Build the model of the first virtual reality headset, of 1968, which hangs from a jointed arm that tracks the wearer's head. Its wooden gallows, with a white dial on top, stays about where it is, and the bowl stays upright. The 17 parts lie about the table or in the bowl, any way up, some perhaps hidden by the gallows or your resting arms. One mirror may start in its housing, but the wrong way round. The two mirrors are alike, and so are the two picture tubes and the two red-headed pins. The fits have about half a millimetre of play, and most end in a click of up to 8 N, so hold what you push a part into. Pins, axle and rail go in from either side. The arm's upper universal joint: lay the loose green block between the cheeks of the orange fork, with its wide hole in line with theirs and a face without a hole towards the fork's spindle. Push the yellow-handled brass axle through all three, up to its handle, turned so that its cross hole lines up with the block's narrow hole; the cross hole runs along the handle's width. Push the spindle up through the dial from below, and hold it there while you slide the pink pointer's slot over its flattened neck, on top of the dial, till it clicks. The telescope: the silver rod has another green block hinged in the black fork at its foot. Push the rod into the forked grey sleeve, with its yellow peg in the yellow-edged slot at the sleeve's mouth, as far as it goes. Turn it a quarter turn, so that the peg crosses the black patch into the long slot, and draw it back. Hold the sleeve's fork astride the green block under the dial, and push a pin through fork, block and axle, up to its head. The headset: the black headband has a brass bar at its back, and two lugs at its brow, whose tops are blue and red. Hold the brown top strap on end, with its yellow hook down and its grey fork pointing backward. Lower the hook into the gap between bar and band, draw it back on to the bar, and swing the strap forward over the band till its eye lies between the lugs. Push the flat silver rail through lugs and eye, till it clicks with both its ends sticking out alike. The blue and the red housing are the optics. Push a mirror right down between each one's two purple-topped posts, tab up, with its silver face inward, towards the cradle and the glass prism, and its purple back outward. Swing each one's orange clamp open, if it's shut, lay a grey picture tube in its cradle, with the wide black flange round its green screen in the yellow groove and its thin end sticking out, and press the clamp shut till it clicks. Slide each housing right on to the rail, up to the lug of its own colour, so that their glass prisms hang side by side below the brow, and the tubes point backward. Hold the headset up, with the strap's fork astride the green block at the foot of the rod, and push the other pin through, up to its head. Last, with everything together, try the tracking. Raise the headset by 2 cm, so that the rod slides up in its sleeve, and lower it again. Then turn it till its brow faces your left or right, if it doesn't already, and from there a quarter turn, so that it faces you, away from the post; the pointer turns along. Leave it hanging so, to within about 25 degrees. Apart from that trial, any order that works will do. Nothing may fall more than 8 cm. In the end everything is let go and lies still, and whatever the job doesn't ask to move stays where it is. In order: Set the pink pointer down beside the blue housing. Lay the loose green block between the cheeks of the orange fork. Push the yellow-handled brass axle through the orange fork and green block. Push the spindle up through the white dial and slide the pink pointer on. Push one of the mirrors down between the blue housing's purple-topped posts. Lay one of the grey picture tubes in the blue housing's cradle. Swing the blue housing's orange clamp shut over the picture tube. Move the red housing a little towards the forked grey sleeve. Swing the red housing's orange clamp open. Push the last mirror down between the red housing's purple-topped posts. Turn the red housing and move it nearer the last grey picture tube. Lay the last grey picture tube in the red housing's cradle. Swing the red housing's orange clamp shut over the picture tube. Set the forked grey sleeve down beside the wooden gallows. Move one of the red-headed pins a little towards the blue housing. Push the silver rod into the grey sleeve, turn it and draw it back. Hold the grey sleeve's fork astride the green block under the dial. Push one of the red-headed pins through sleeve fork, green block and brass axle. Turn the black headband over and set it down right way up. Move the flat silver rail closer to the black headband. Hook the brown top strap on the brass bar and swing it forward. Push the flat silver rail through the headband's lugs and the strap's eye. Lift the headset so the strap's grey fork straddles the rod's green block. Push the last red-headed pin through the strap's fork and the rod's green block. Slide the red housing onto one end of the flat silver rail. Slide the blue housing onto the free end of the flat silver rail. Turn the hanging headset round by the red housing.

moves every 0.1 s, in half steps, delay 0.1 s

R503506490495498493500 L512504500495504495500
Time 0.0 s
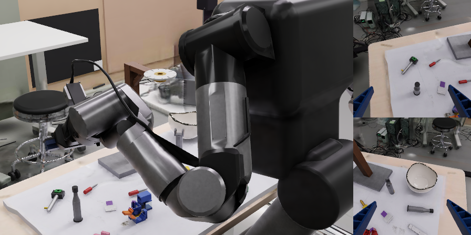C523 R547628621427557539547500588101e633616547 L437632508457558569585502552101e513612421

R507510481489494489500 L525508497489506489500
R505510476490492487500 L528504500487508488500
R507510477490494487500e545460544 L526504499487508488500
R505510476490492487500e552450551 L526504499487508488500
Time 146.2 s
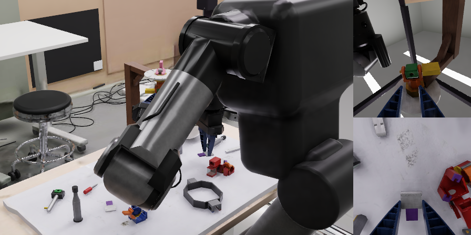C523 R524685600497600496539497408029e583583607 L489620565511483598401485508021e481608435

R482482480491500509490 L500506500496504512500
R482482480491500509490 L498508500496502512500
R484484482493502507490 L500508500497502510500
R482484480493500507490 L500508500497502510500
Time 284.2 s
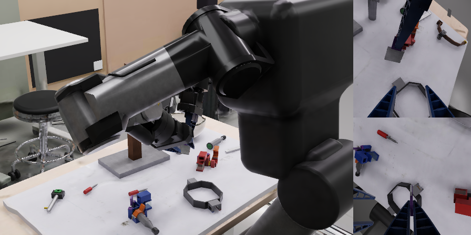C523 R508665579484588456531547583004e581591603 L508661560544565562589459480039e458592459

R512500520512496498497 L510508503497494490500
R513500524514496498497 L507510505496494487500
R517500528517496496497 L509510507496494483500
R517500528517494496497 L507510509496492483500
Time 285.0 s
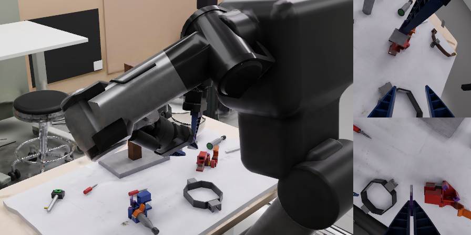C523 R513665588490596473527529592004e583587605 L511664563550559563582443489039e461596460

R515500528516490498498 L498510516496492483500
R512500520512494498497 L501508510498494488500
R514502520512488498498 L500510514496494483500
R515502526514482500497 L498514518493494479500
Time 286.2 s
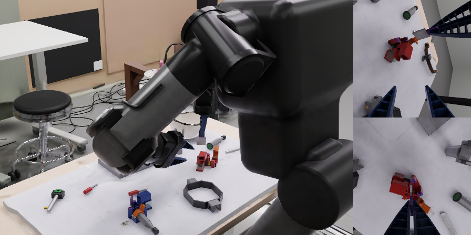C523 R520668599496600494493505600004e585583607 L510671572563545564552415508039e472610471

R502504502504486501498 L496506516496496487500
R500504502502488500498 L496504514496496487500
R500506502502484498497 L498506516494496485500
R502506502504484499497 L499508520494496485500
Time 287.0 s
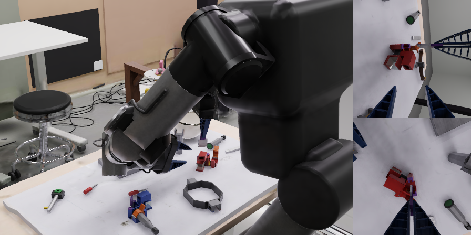C523 R521671600498600498468501595004e584583607 L509675578568536564533407517039e479613484

R500510498502476498498
R498510500502486500498
R498508500502494500498 L500496502
R500510500500496500498 L500496502
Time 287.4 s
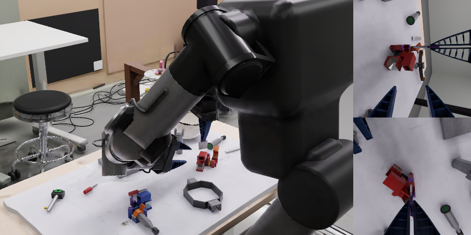C523 R521673600499600499458500591004e583584607 L509675578568536564533407517039e479613485

R500512498500496500498
R502512498500496500497
R500510498
R500510500500496500498
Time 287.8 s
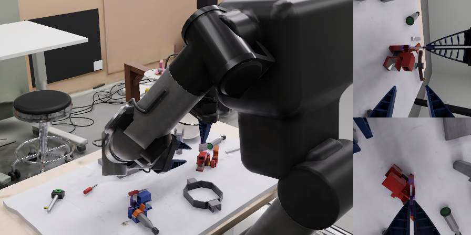C523 R522674600499600499455500589004e583584606 L509675578568536564533407517039e479613485

R500512498500494500497
R500512498
R500512498500496498497
R500508500
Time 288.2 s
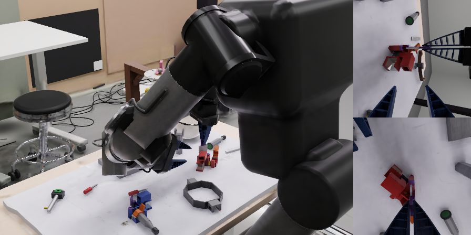C523 R522676600499600499453500588004e583585606 L509675578568536564533407517039e479613485

hold
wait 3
R502500502
R503502504502500498498
R503504504
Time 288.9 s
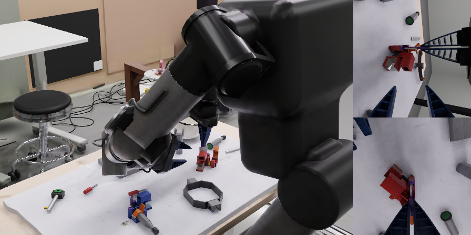C523 R522677600500600500452500588004e582586606 L509675578568536564533407517039e479613485

R502508502
R500506500
R500508500
R502510500
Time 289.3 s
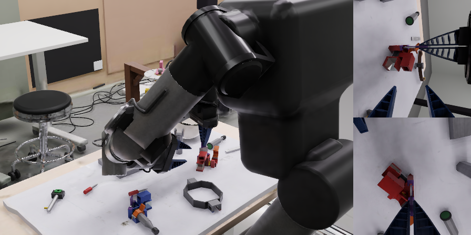C523 R522678601500600500452500588004e582586605 L509675578568536564533407517039e479613485

R502508498
R502508498
R500508498
R502506500
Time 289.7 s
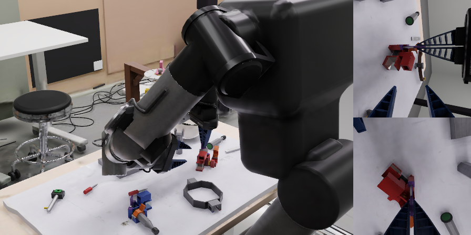C523 R522679601500600500452500588004e582587605 L509675578568536564533407517039e479613485

hold
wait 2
R500506498
R500510500
R500510498
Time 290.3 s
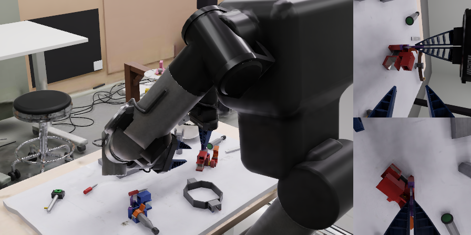C523 R522681601500600500452500588004e582587605 L509675578568536564533407517039e479613485

R500508500
R500510498
R500510500
R502510498
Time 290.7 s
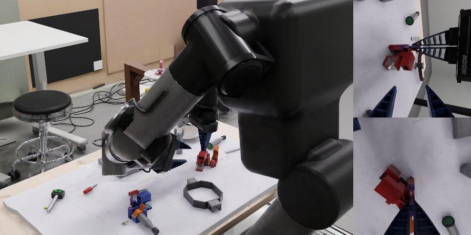C523 R522682601500600500452500588004e581588604 L509675578568536564533407517039e479613485

R500508500
R500510498
R500510498
R502512498
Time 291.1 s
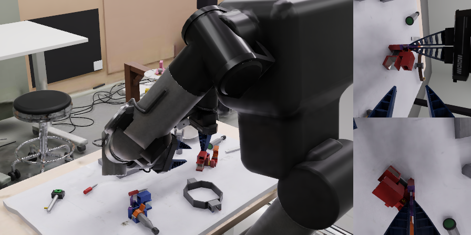C523 R522684601500600500452500588004e581589604 L509675578568536564533407517039e479613485

R502510500
R500506500
R500500500
hold
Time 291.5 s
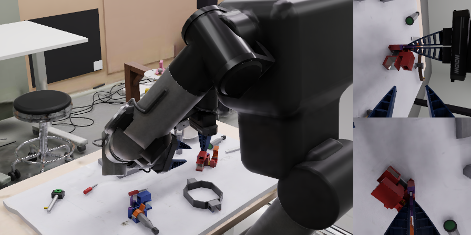C523 R522685601500600500452500588003e581589604 L509675578568536564533407517039e479613485

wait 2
R500500500500500500514
R500500500500500500510
R500500500500500500507
hold
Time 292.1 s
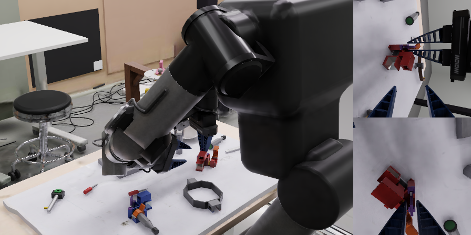C523 R522685601500600500452500588013e581588604 L509675578568536564533407517039e479613485

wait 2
R500458500
R500416500
R491434505
R491476505
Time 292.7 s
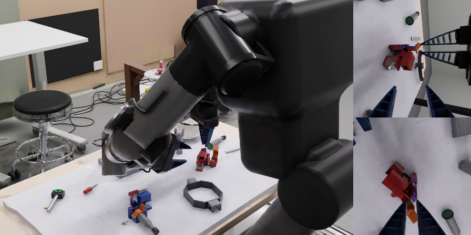C523 R522675601500600500452500588013e582585606 L509675578568536564533407517039e479613485

hold
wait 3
L493500495502500502500e497500494
L472500480505500511500e487498474
L445500459510502519500e476496449
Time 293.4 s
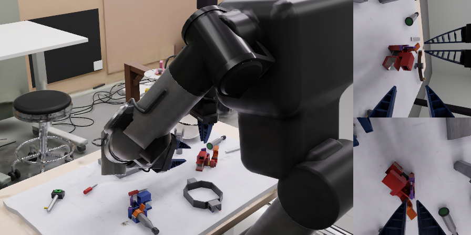C523 R522675601500600500452500588013e582584606 L507674577567537565536408515039e477612481

L418498435514504530500e469490427
L400494417515506538500e464482407
L388488397516510548500e462470390
L386482383515514556500e465458381
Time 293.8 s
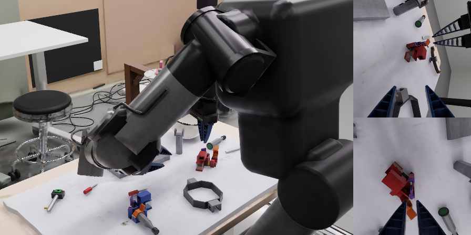C523 R522674601500600500452500588013e582584606 L488672562559547566561421502039e471607465

L388474371512520564500e471444377
L398468368507526568500e477432382
L412460370503532569500e484420391
L429456376500538566500e490414406
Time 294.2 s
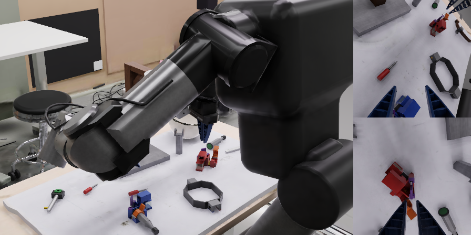C523 R522674601500600500452500588013e582584606 L466665535543567560589459483039e466595442

L446456388496540562500e494412421
L462460404493540554500e498418439
L475466424490536543500e499430458
L485474446492528531500e502446472
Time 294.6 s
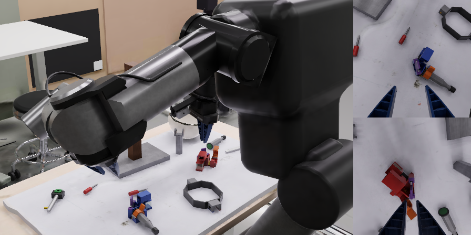C523 R522674601500600500452500588013e582584606 L457656516528584547590494457039e464580429

L494486467496516518500e502466484
L498496486497506508500e501486492
L501502494
hold
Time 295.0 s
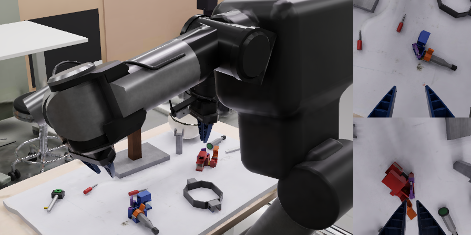C523 R522674601500600500452500588013e582584606 L456654512525587544587500451039e464574426

hold
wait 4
R500498498500494500500e500498502
R497498494500480500500e496490503
R494498487500462500500e491482505
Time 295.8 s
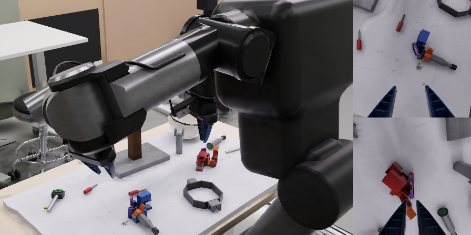C523 R522674600500600500447500584013e582583607 L456655512524587543587500451039e465574426

R494496483500450502500e489476507
R496496483500442502500e489470509
R500498484500438500500e485468506
R502498484500440498500e483470506
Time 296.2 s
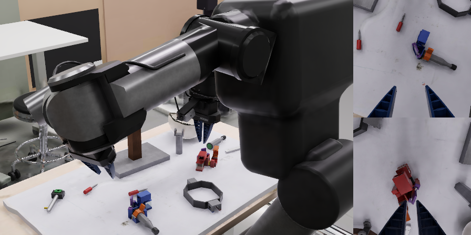C523 R520673597499600499417500556013e580578608 L456655512524587543587500451039e465574426

R504498488500448498500e487472504
R505498493500460498500e492478503
R504498497500476500500e496484503
R502500498500490500500e500492502
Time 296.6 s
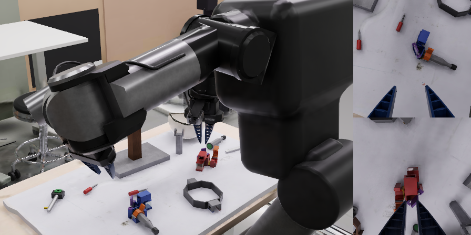C523 R521673595501600499405501531013e578574609 L456655512524587543587500451039e465574426

hold
hold
hold
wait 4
R500510500500500500527
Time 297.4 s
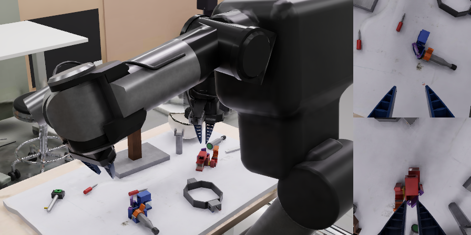C523 R521673595501600499404501529013e577573609 L456655512524587543587500451039e465574426

R500518500502500500527
R502522498500500500516
R502520496
R500518500
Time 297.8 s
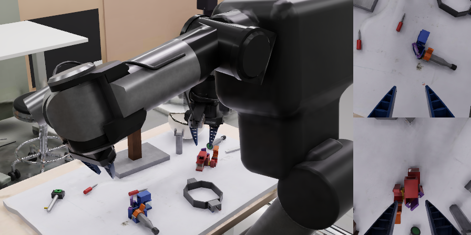C523 R521676595501600500404501528040e577575608 L456655512524587543587500451039e465574426

R500518498
R500516498
R502514498e492494499
R500512500e492492499
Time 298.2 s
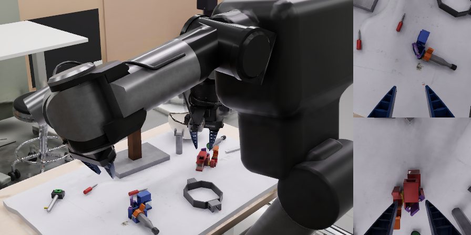C523 R521679595501600499404501528040e576576608 L456655512524587543587500451039e465574426

R500508502502500500500
R498508500
R500510498
R500510498
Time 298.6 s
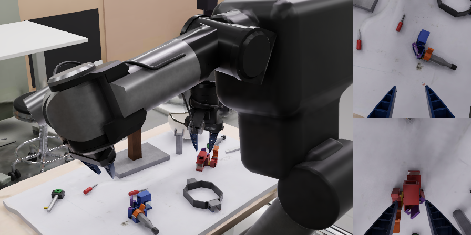C523 R521681595501600500404501528040e575576607 L456655512524587543587500451039e465574426

R502510498
R500512500
R500512498
R500512498e492494499
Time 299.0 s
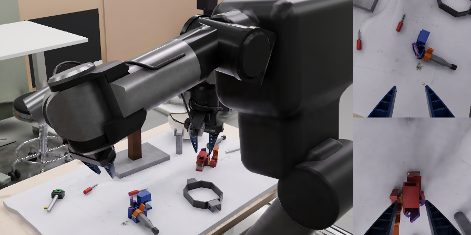C523 R521682595501600500404501528040e574577607 L456655512524587543587500451039e465574426

R500512498e490492499
R500508502
R500504500500500500460
R500500500500500502460
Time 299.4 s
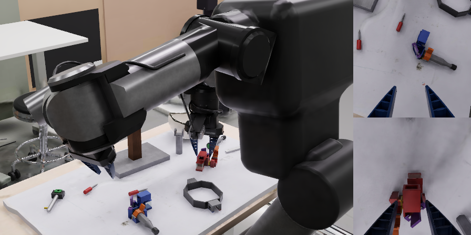C523 R521684595501600500404501528026e573576607 L456655512524587543587500451039e465574426

R498500498500500502474
R500500500500502500479
R500500500500502500479
R500500498500500500479
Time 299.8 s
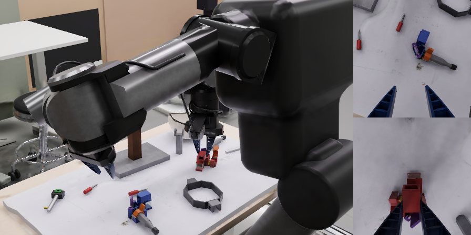C523 R521684595500600500404500528022e573576607 L456655512524587543587500451039e465574426

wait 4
R500468500
R500436500
R493450505
R491482505
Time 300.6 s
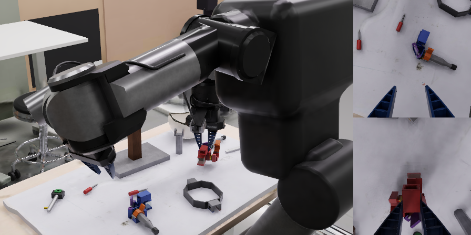C523 R522678595501600500404501528022e574573608 L456655512524587543587500451039e465574426

R500498500
hold
hold
hold
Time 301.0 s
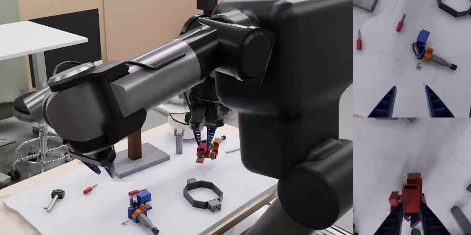C523 R521677595500600500404500528022e575572608 L456655512524587543587500451039e465574426

hold
R491498505500508502490e500506498
R478500515501526504490e501520496
R466504530501548506490e503540490
R465510538499568506490e508558485
R478516546498584504490e512566481
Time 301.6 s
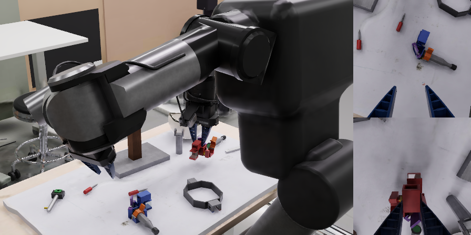C523 R517676600498600502415497552022e576577607 L456655512524587543587500451039e465574426

R500524546496590501490e517566478
R521530543494586499490e521560478
R532530532493570495490e519548480
R528522516493544495490e512532487
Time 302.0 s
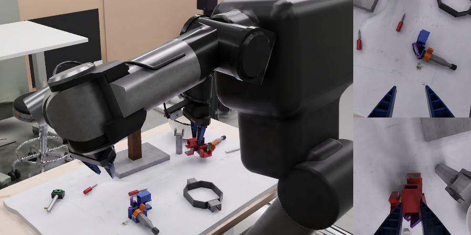C523 R518681611499600501466499594022e579588603 L456655512524587543587500451039e465574426

R512512502496518499490e505514495
R502504498
hold
hold
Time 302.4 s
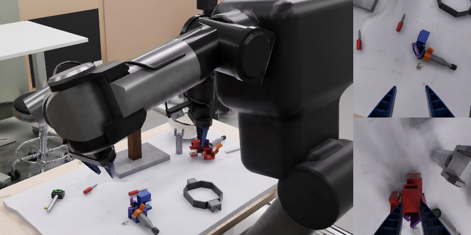C523 R520683611500600499473501596022e580591602 L456655512524587543587500451039e465574426

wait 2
R498504498
R500508498
R500510498
R500510498
R500508498
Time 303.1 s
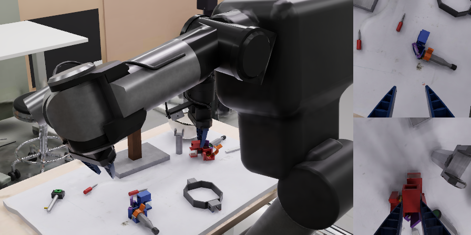C523 R520684612499600499473500596022e580592602 L456655512524587543587500451039e465574426

R500504498
hold
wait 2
R500502498500500498514
R500502500500500498512
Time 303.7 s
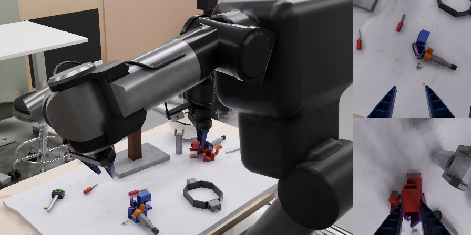C523 R520684611499600499473500596022e580592602 L456655512524587543587500451039e465574426

R500500500500500500510
hold
hold
hold
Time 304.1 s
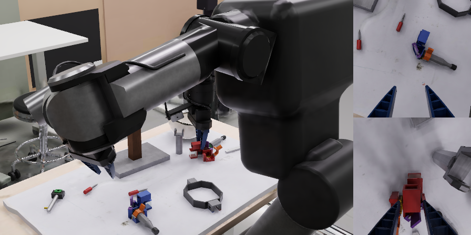C523 R520684611500600499473500596033e580592602 L456655512524587543587500451039e465574426

R499460504504502502506
R499418508507504507506
R493430519518506516500
R493464525527510522500
